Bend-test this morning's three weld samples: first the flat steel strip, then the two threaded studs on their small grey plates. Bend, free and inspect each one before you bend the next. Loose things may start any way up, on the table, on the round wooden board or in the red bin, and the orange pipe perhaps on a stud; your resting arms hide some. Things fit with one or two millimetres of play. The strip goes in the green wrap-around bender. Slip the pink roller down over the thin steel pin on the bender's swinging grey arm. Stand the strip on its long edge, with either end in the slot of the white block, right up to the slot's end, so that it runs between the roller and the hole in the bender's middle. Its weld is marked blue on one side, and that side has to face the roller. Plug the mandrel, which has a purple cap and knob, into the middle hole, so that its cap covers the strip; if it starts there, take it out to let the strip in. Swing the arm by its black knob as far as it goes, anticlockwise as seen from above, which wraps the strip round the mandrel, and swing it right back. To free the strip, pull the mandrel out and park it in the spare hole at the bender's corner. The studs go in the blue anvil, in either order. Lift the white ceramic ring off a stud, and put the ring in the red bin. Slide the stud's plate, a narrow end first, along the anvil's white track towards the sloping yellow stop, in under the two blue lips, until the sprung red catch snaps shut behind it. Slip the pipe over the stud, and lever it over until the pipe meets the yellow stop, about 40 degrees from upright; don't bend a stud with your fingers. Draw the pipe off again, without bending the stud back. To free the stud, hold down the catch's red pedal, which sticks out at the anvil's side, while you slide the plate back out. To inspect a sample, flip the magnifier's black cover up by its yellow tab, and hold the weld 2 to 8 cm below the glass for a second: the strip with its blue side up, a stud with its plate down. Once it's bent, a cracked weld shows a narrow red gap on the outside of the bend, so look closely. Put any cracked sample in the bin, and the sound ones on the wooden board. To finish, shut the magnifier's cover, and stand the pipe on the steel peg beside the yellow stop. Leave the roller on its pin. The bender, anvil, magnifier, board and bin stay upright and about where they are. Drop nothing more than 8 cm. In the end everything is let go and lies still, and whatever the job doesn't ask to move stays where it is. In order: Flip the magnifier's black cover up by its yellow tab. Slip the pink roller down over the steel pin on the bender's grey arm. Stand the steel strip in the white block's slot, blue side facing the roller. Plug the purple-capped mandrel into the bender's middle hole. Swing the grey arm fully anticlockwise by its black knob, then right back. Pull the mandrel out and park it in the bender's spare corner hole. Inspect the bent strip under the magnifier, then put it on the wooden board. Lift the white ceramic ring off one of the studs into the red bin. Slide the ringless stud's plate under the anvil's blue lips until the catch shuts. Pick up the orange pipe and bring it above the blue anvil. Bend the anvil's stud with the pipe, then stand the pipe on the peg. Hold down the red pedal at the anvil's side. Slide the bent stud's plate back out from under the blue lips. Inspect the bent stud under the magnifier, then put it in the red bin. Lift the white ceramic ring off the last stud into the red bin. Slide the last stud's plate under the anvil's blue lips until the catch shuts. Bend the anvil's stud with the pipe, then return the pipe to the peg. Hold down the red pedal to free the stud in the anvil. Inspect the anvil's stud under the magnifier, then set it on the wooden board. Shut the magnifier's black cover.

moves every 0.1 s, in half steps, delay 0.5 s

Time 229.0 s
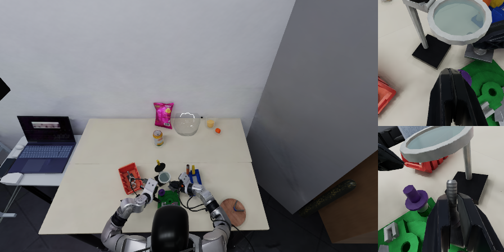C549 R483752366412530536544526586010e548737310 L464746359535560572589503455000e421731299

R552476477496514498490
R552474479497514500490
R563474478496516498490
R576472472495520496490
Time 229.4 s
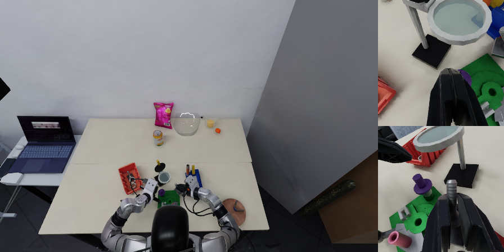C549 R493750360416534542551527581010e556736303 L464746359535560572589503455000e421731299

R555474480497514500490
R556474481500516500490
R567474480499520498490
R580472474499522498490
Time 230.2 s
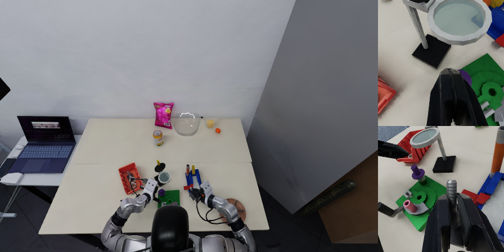C549 R511742352425538554565527571010e567730289 L464746359535560572589503455000e421731299

R561476485504516499490
R563484484507518500490 L490492500501502492500
R572492480506522501490 L478482501503502483500
R590498474507526500490 L465476503505500479500
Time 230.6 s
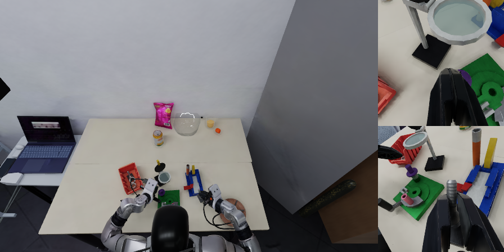C549 R523738348432539563573527562010e570725278 L464746359535560572589503455000e421731299

R567496483508518497490 L476478505505500484500
R569510482506520498490 L473470510507502482500
R572524477507522500490 L468464514509504479500
R580534474507526502490 L459462515509504479500
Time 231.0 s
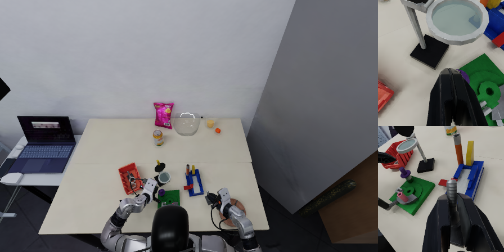C549 R534736344439536570579527555010e569724268 L463746359538559571589498454000e420730298

R571538475508522501490 L457448522515506477500
R561546475506518501490 L453438527519510476500
R543540478502514499490 L462452523517508483500
R541546478503512500490 L464450526518510487500
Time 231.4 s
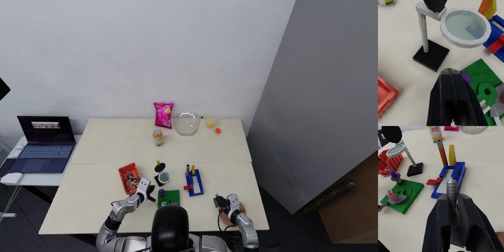C549 R544736341447530579584526547010e564725260 L459741359547552572587488452000e418729293

R541552475504514502490 L468444531522514486500
R536546478501512502490 L473456527519510491500
R526546481498508501490 L482462530519514496500
R520552483 L492458536522522499500
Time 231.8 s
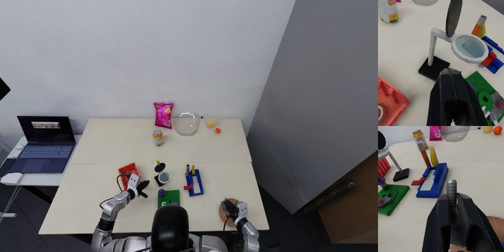C549 R554741338455523587589525539010e557729255 L452732363557538573582480446000e415726291

R515558484 L500460544524526502500
R511554485496502498490 L508480541519524506500
R509542486496502498490 L511496532512518506500
R508536487493502498490 L515506524508514507500
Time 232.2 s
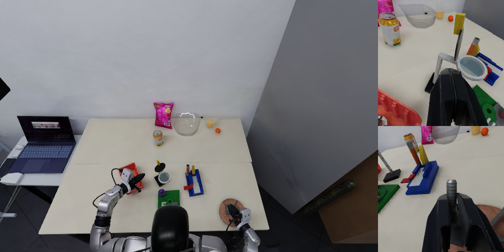C549 R558747336460518590590526535010e553733254 L449724368566525571575481437000e415723294

R507530485493502498490 L517508517505512506500
R507526485493502498490 L519506516505510506500
R508522487494502499490 L515506514502508506500
R508520487 L514504512504508505500
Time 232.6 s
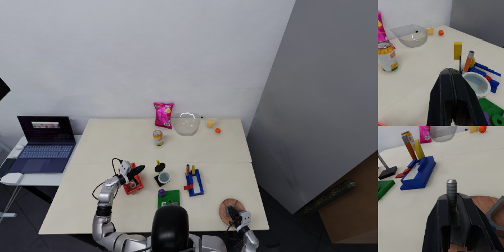C549 R559754336460516590590526535010e552736256 L450717375575516564566491425000e416721301

R508520487 L513504511502506503500
R507520485494502499490 L513502511504506505500
R507522485494502499490 L513500511504506505500
R507518485494502499490 L510500507502506503500
